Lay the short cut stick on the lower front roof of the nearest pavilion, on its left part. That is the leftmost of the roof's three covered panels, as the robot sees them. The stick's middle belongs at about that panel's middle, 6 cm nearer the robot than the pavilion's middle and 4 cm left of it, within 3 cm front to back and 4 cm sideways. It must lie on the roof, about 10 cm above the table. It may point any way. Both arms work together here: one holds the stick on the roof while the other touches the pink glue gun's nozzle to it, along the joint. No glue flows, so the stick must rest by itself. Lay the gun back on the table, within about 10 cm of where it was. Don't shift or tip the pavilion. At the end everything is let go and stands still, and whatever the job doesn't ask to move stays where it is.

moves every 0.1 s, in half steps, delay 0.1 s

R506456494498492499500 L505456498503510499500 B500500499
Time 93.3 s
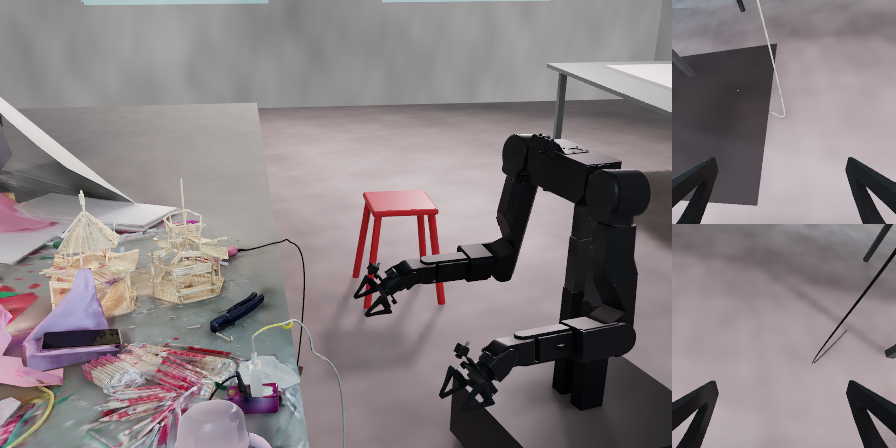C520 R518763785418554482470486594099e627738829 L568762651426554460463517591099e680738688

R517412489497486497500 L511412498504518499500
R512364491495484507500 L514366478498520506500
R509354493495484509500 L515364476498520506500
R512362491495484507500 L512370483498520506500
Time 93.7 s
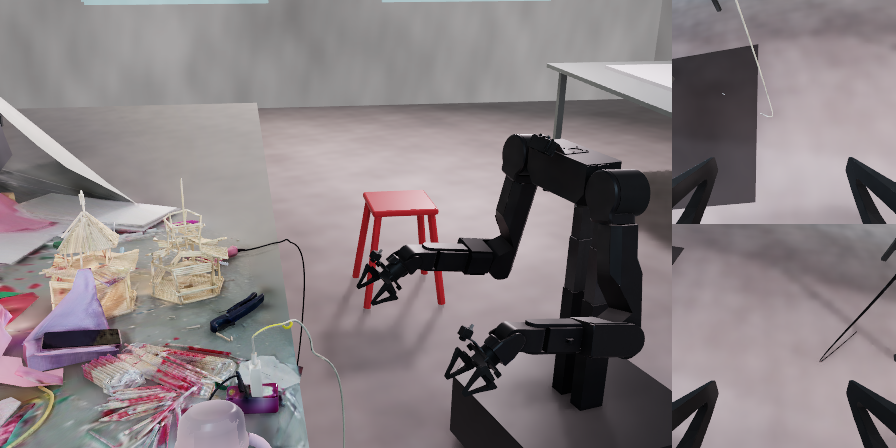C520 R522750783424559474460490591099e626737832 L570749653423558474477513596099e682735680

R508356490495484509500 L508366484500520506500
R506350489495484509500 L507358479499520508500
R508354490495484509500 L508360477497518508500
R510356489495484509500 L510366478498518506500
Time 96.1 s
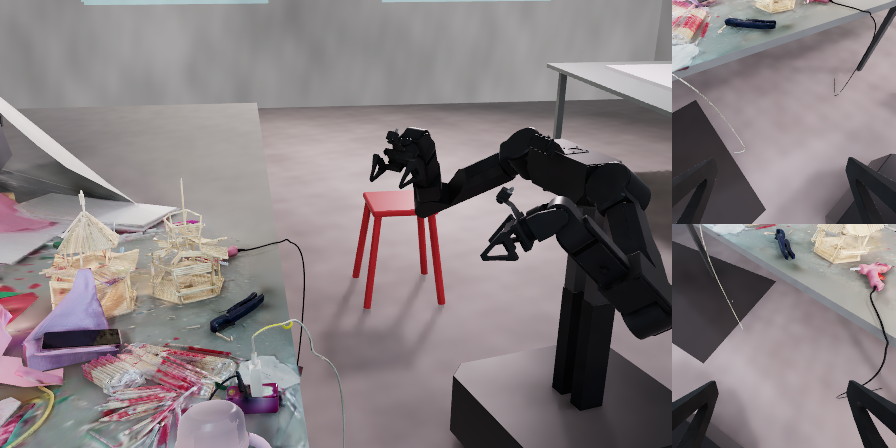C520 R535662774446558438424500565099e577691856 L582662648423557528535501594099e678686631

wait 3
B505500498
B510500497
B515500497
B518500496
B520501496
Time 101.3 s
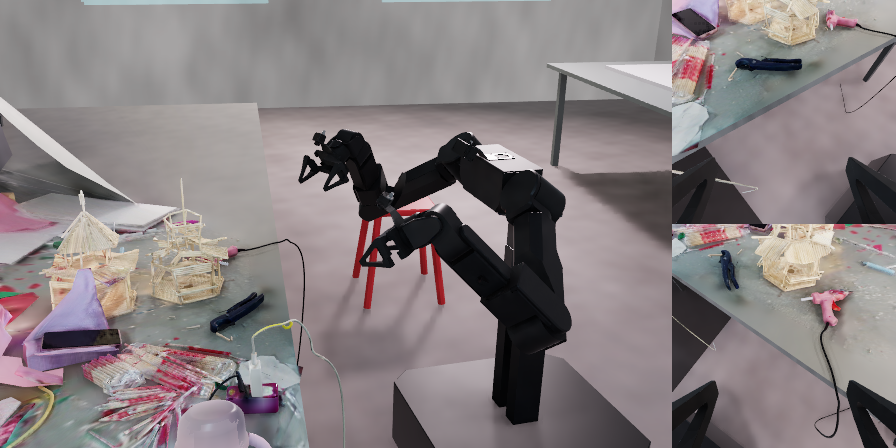C520 R483662770441558444431499572099e533691848 L517662641426557536544501590099e611686614

B520499496
B521499495
B521500496
B521500495
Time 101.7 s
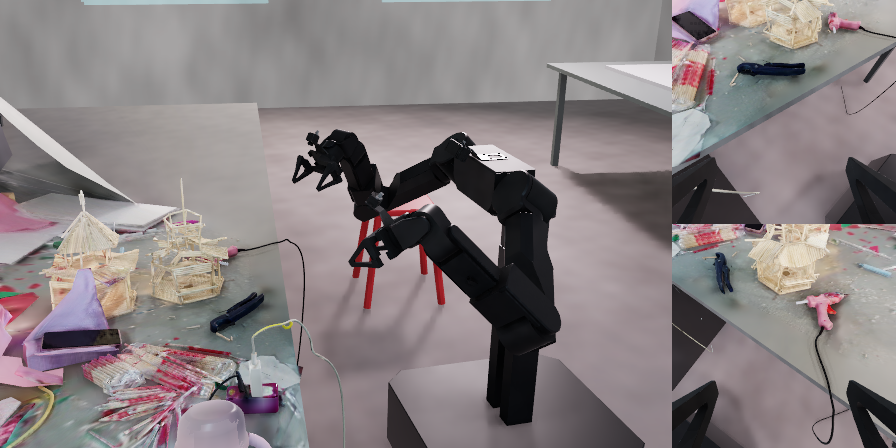C520 R477662771440558444432500573099e528691847 L510662641427557536545501589099e605686613

B521500495
B520499496
B520499496
B520499496
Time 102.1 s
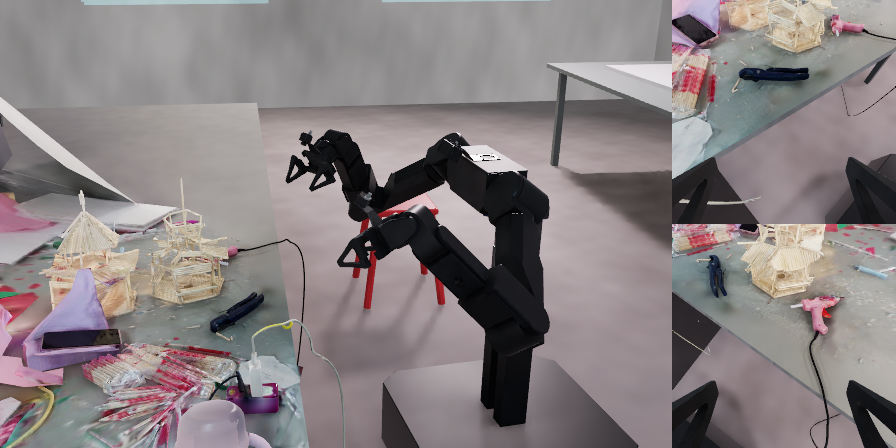C520 R473662771440558445432499574099e525691847 L505662641427557537546501589099e599686612

B520499496
B520500496
B520500496
B520500496
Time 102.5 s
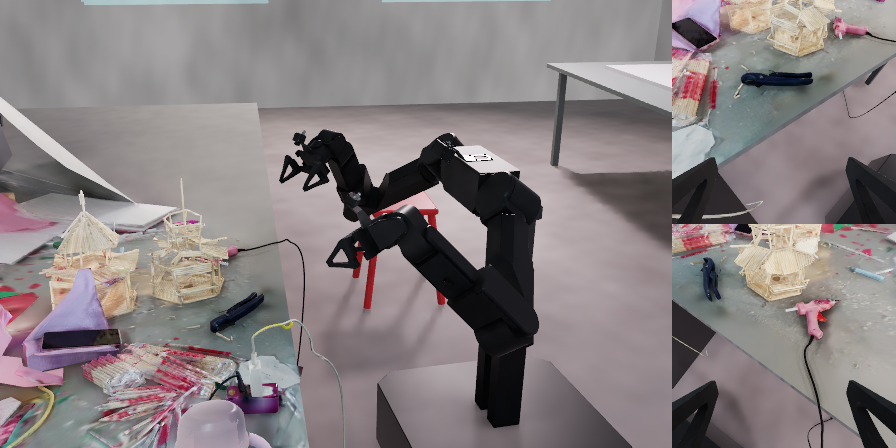C520 R468662771439558446433499574099e520691847 L499662641427557538547501588099e593686611

B520499496
B520499496
B521499495
B521499495
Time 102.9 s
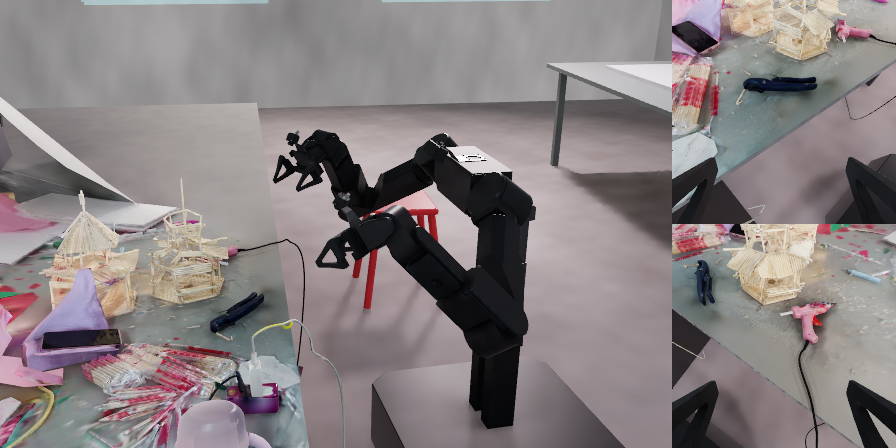C520 R464662771439558446434499575099e517691846 L494662640428557538547501588099e587686610

B521499496
B521499496
B520500496
B520500496
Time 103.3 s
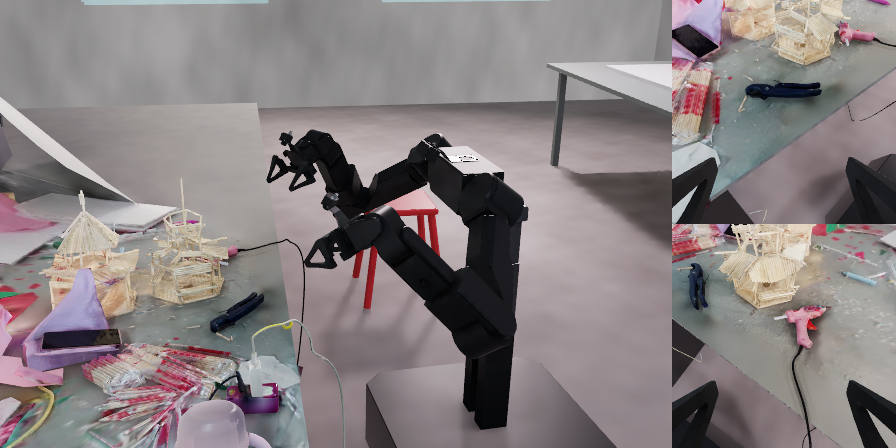C520 R459662771438558447434499575099e513691846 L488662640428557539548501588099e581686609

B520500496
B520499496
B520499495
B520499495
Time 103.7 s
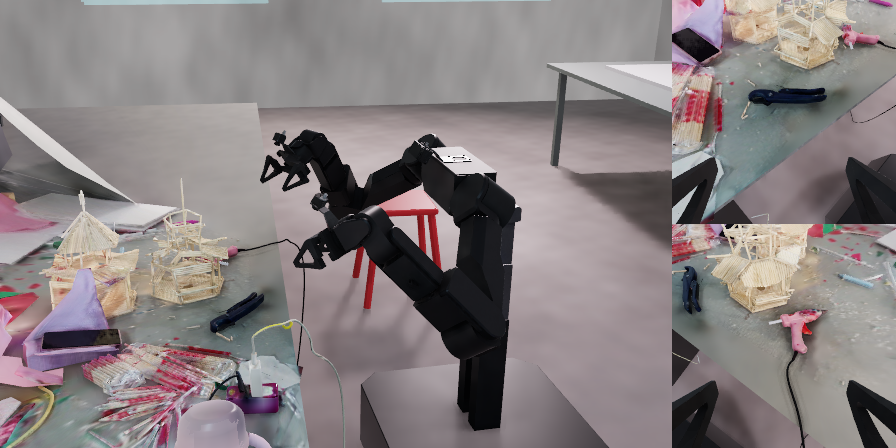C520 R454662771438558447435499576099e508691846 L482662640428557539549501587099e575686608

B520499496
B521499496
B521500496
B521500496
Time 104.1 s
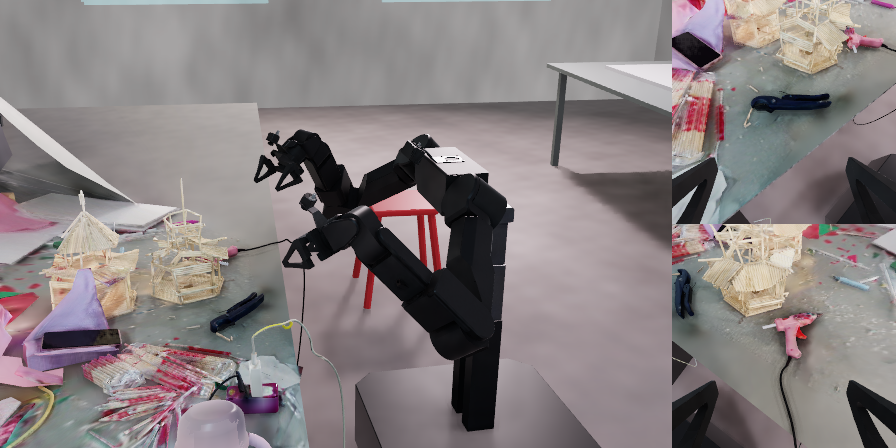C520 R450662771437558448436499577099e504691846 L476662640429557540550501587099e569686608

B521500496
B520499496
B520499495
B520499496
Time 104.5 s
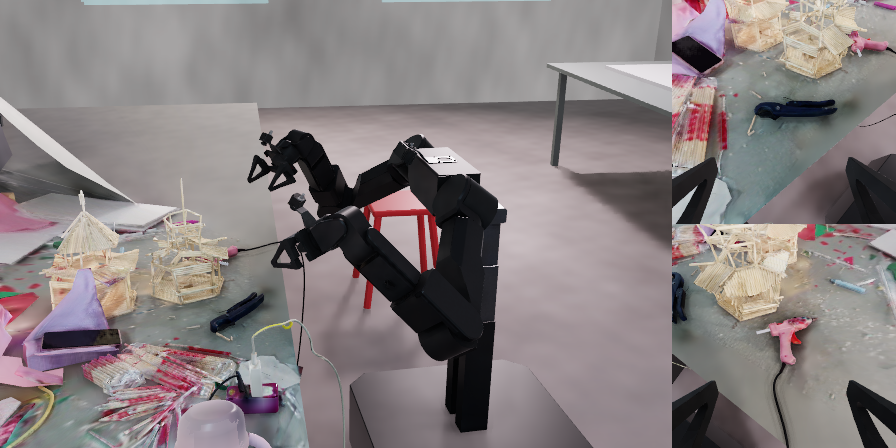C520 R445662771437558448436499577099e500691845 L470662640429557541550501586099e563686607

B520499496
B520500496
B515499497
B511499498
